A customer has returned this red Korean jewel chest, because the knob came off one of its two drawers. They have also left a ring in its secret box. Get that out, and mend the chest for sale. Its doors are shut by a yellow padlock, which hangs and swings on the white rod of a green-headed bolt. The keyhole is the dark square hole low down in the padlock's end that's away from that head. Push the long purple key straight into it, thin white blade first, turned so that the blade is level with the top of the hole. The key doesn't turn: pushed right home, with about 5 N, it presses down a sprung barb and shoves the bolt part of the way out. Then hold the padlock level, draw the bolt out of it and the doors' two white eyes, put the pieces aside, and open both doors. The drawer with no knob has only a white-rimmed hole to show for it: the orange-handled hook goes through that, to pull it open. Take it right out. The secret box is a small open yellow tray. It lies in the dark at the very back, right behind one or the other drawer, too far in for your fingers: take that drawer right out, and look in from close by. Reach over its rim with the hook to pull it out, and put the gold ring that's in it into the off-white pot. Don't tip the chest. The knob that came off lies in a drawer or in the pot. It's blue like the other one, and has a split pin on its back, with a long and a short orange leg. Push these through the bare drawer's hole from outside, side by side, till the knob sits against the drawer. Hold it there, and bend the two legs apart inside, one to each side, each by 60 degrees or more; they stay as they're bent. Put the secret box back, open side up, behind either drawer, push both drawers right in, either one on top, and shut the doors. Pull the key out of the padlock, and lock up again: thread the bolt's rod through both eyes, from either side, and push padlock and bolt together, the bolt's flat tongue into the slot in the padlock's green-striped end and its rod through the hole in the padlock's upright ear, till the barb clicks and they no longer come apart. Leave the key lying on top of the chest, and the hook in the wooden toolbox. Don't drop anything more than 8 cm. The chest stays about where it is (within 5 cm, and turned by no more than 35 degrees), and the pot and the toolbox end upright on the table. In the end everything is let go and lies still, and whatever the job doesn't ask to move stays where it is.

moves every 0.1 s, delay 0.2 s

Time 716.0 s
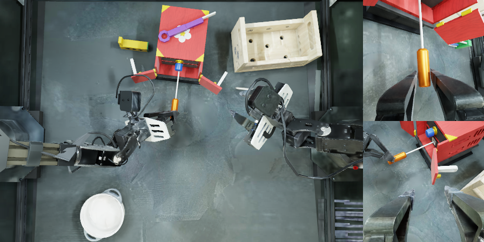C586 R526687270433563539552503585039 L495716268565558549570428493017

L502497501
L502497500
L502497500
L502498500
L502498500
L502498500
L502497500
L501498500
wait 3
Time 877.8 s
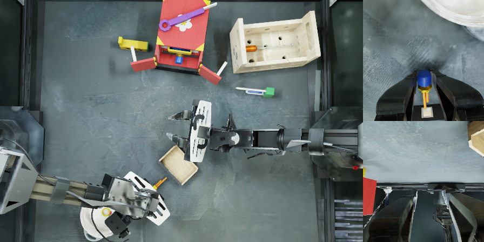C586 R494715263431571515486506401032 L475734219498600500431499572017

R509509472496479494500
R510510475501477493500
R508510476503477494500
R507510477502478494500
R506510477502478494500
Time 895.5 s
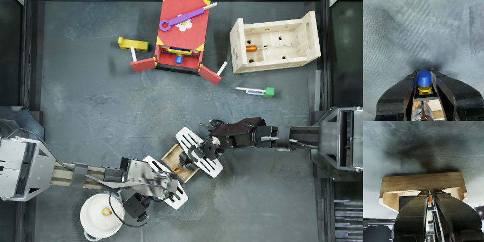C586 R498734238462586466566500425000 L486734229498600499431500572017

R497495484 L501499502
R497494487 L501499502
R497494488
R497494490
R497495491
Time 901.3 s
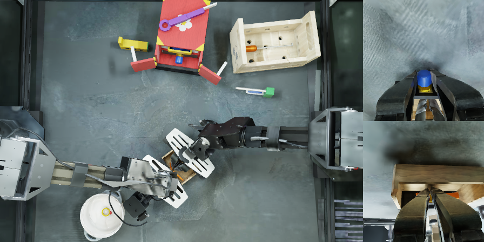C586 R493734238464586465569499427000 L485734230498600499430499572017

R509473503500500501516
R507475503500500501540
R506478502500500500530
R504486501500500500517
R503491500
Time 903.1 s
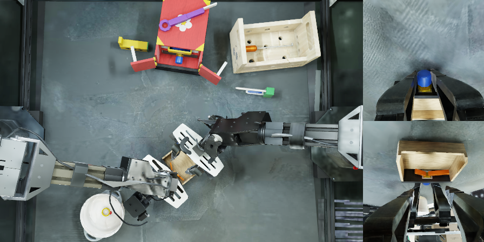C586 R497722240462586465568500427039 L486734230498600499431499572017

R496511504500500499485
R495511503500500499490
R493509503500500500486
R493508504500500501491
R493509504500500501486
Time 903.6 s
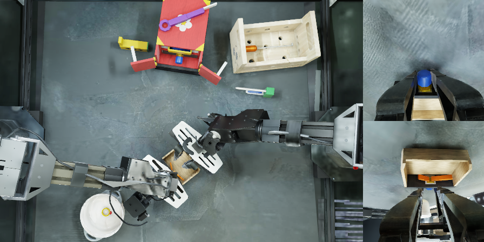C586 R497724242463586465567499426016 L486734230498600499430499572017

R492508504500500500491
R492513504
R493516502
R494518501
R493517500
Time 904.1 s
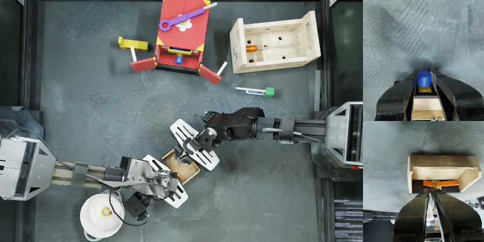C586 R495729244463586465567499426000 L486734230498600499430499572017

R493511499
R492508497
R492507495
R493505495
R493504493
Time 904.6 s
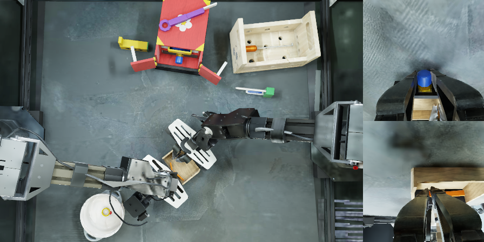C586 R494732244462586465567499426000 L486734230498600499430499572017

R492504492
R493503491
R493503490
R492502490
R493503490
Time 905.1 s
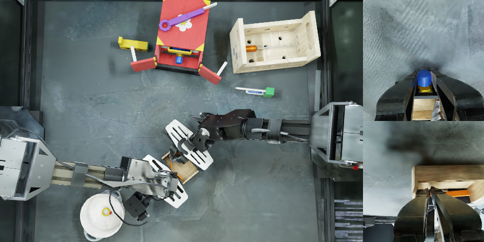C586 R492733243462586466566499425000 L486734230498600499430499572017

R495502492
R497503492
R498503492
R497503492
R498503492
R499503494
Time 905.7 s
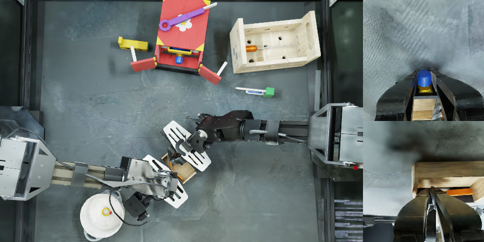C586 R490733243462586466566500425000 L486734230498600499430500572017

R500502495
R500502495
R501502496
R501502497
R501501497
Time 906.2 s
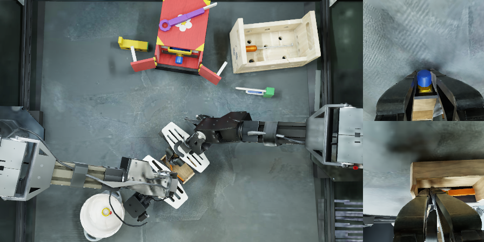C586 R489733242462586466567500425000 L486734229498600499431500572017

R501501497 L500501502
R501501497
R507498500
R512496502
R516488503
R517480503 L500500502
R514475502500500501519
R511472503501501501519 L499501502
R509474504501502501539
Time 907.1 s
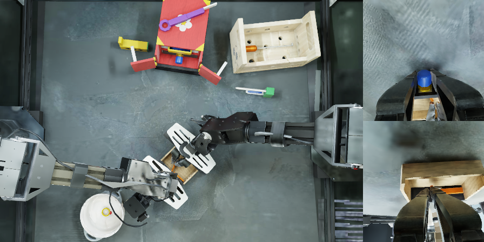C586 R494731241463586465568499427002 L486734229498600499431500572017

R507477504501501502527 L500500497
R504484506500501502515 L499500497
R502490508 L500500497
R501494508 L499500497
R500495509 L500500498
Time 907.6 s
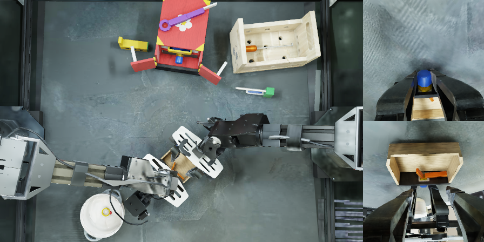C586 R497723239463586464569499427043 L486734230498600499430499572017

R500495509
R500494509
R500495508
R499497508
R499499507
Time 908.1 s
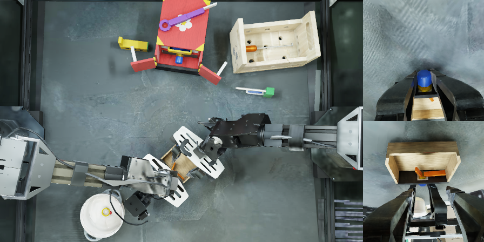C586 R498722239463586465568500427043 L486734230498600499430500572017

R500500503
hold
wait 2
R500502500500500500492
R500504499500500500492
R500506499501501500486
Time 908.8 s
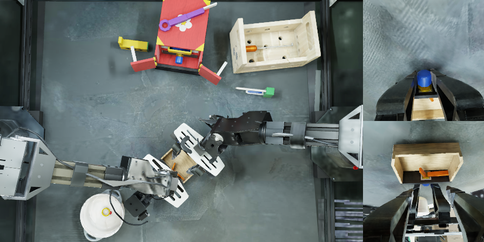C586 R497722240462586465568500426042 L486734230498600499430500572017

R500507498500501499490
R501508496500500499485
R502510496500500499490
R502512495500500499486
R502513495500499498491
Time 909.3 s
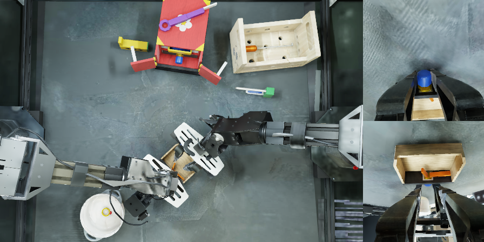C586 R497723241460585466566501425021 L486734230498600499430500572017

R502513494500499498486
R502513493500499498491
R502518493
R502522493
R502526493
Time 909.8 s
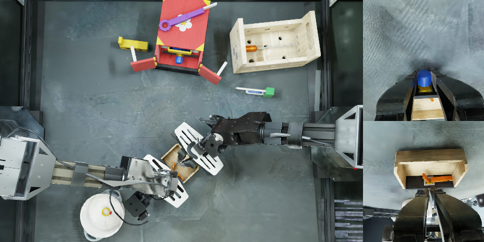C586 R497725241460585467565501424000 L486734230498600499430500572017

R502526494
R502519494
R502512494
R500508495
R498507496
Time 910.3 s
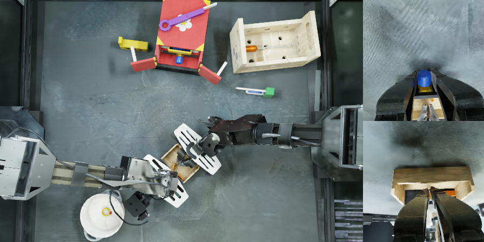C586 R497732241460585467565501424000 L486734230498600499430500572017

R494506497
R491504498
R490503498
R490503497
R489502497
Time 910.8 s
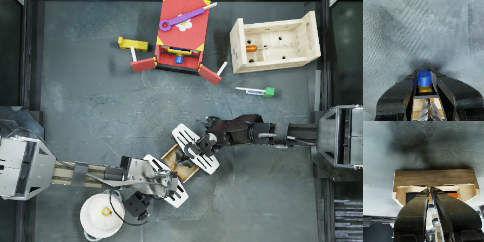C586 R496733241461586467566501425000 L486734230498600499430500572017

R489502496
R490502496
R490502494
R492502494
R494502494
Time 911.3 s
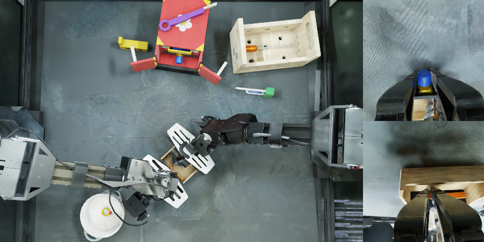C586 R493734241461586467566501425000 L486734230498600499431499572017

R496502494
R497502494
R497501494
R497501494
R498501495
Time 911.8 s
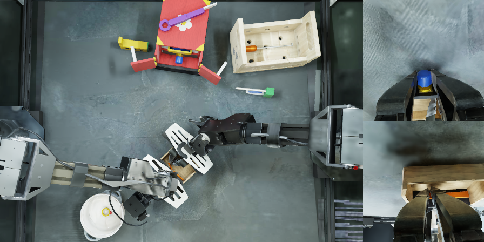C586 R491734241461586467566501425000 L486734230498600499431499572017

R499501495
R500501496
R500500497
R500500497
R500500498
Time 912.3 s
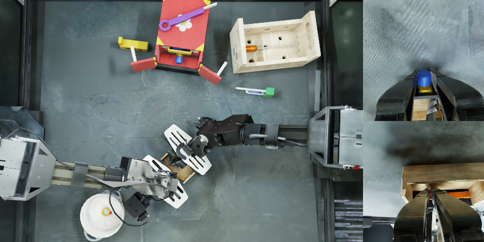C586 R491734240462586467566500425000 L486734229498600499430500572017

R500500498
hold
R504499502
R507499505
R511495507
R513491510
R513483510
R512478510 L499500498
R510476509500502500519 L499500498
R509477508500502500519 L499500498
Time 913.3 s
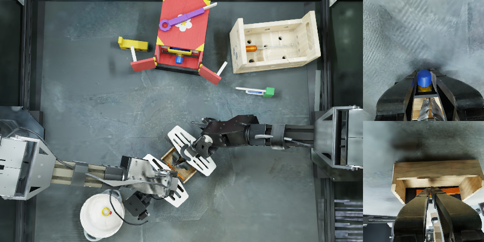C586 R494731239462586465568500426000 L486734230498600499430500572017

R508480507500501500539 L499500498
R508483506501501500527 L499500498
R507489507501502500515 L499500498
R505494508
R504498507
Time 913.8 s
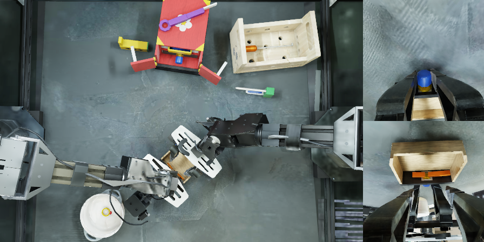C586 R496723239462586465567500426042 L486734230498600499430500572017

R504499507
R504498507
R504498507
R503499507
R501499505
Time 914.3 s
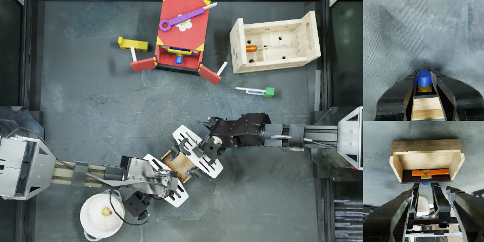C586 R497722239462586466567500426043 L486734230498600499430500572017

R500500505
R500500504
R500500502
hold
hold
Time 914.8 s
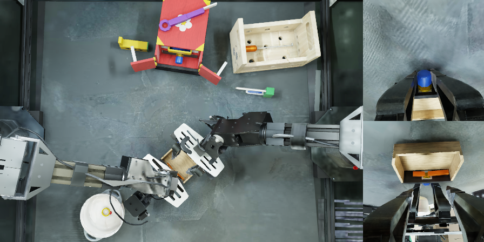C586 R497722240462586466567500425043 L486734230498600499430500572017

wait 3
R504492504499501500500
R509483509498503499500
R510482510497508499500
R508487510496511498500
R506494507494514498500
R505496506493516497500
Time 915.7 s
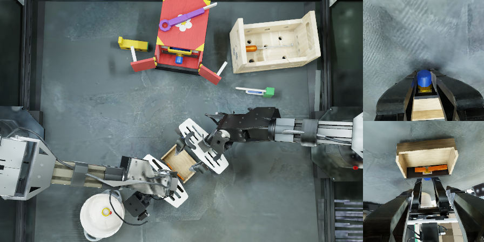C586 R500717243460585466562497421043 L486734230498600499430500572017

R504497506492517497500
R503497506492517498500
R503498506492518498500
R503497507492518498500
R504497506492517498500
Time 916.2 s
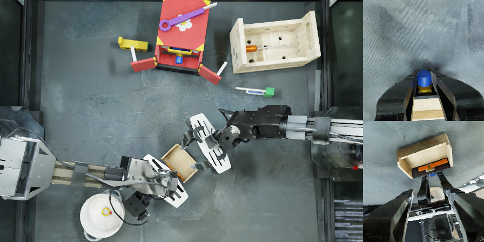C586 R504715245455583467538485409043 L486734230498600499430500572017

R504498507491518497500
R504498507491518497500
R504498506491517498500
R504498506491517498500
R503498507491518498500
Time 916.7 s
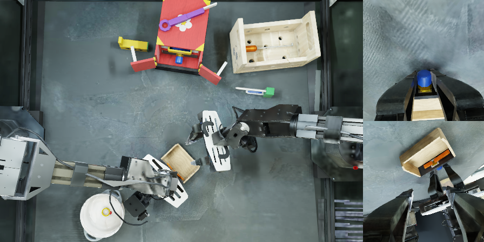C586 R506714247450581469515473405043 L486734230498600499430500572017

R504499507491518498500
R504499506491517498500
R504499506490517498500
R503499506490517498500
R504499507490517498500
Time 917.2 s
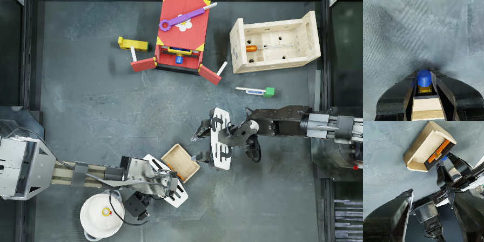C586 R509713248444578472490460409043 L486734230498600499430500572017

R504499507490517498500
R504499507490517498500
R504500506490517498500
R504500507490517498500
R504499506490517498500
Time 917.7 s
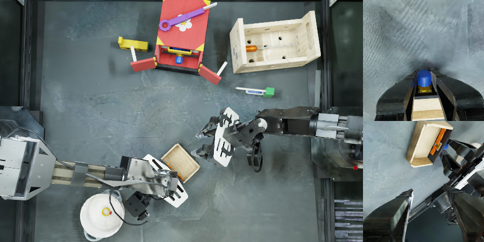C586 R511711250439576476465447423043 L486734230498600499430500572017

R504500507489517498500
R504499506489517499500
R504500507489517499500
R504500506489517499500
R504500506489516499500
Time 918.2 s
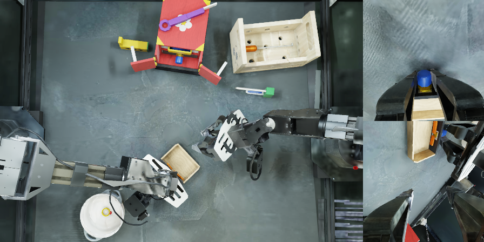C586 R513709251435573480449438440043 L486734230498600499430500572017

R504500506489516499500
R504501506489517499500
R504500507489517499500
R504500506489516499500
R504500505488515500500
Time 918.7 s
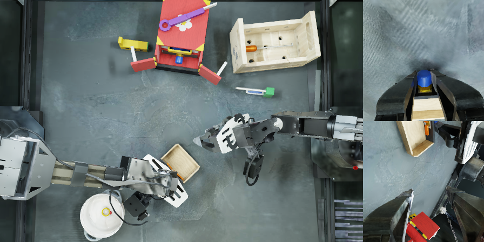C586 R514707252431570485437431465043 L486734230498600499430500572017

R504501505489515500500 L499485501500500501490
R504501506489516500500 L498470502
R503502504492511499500 L501468501500499499490
R503502503492510499500 L500464506500497497490
R503502503491510499500 L496462511500494497490
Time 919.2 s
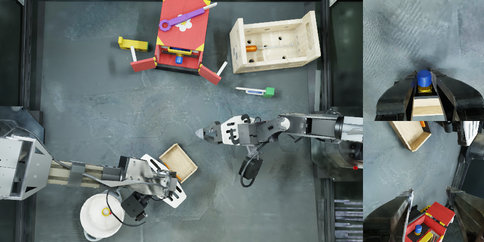C586 R515705253427568491433426490043 L484730230495600499431497572017

R502502503492510500500 L494464513500494498490
R503503503492510500500 L490468521501492499490
R503503503492510499500 L487470527501490499490
R503502503492510499500 L486469531502488499490
R503503503492510500500 L489471535502486498490
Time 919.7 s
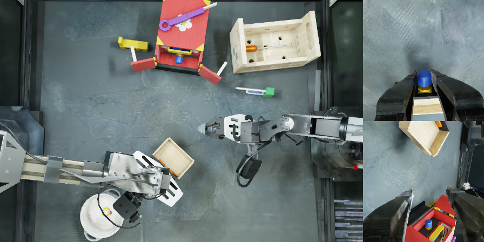C586 R516704254425566494434426508043 L480717234498600500426498567017

R503503504492510500500 L492474537502485498490
R503503503491511500500 L494477538502485498490
R503503503491511500500 L499482540502484499490
R503502503491511500500 L504486541502484499490
R503503502491510500500 L507488540502484498490
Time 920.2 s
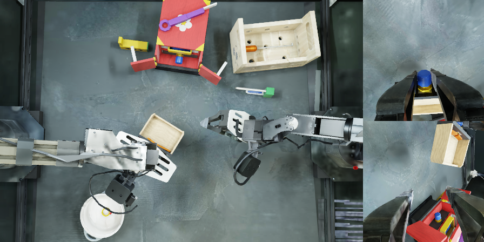C586 R517703255423564498437426526043 L475706248499600502414498551017

R503503502491510500500 L516492539502485497490
R503503502490511500500 L521497539502485497490
R503503502491511500500 L523502537502485498490
R507499509496511501500 L525508537502486499490
R512496515502512501500 L527512535502488499490
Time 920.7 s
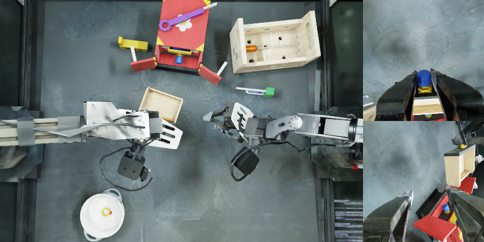C586 R517701257422562503445430546043 L479703265501600505404499528017

R513495516504511502500 L526512532502490499490
R510498512498512502500 L523511534502492499490
R506501506492512503500 L520510537501494499490
R505503504489513503500 L513506528501496499490
R504504503489513503500 L507502517
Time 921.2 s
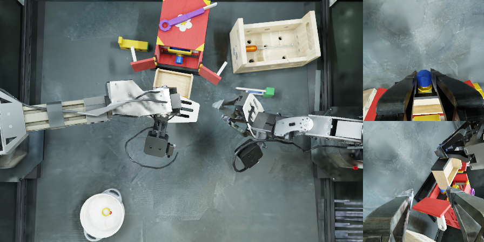C586 R521697263421559517458429557043 L488708278500600507401499515017

R504503503489513503500 L505500506
R504503502489513503500 L505499503
R504503503488513503500 L505499502
R504503503487513503500 L504499502
R504503503487514503500 L502500501
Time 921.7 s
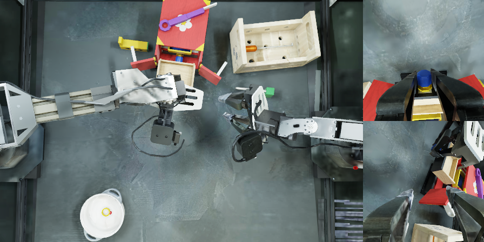C586 R522696266421558523475437573043 L489709282500600508401499513017

R504503503487514504500
R504503504487514504500
R504503503488513504500
R504503503488513504500
R504502503488514504500
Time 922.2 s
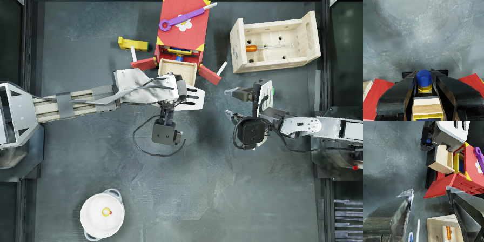C586 R523693269423556529497451587043 L489709282500600508401499513017

R504503503488514504500
R503503502487513504500
R503503502487513504500
R503503502487513504500
R503502504488514505500
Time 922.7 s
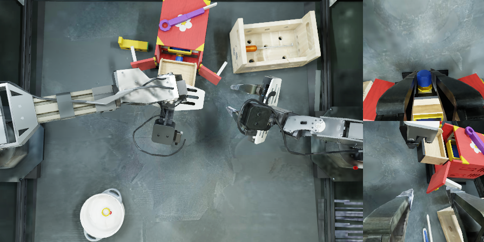C586 R524691272425556535520468593043 L489709282500600508401499513017

R502501504488514505500
R502501503488513505500
R502500502488513505500
R501499503488513506500
R500499504489514506500
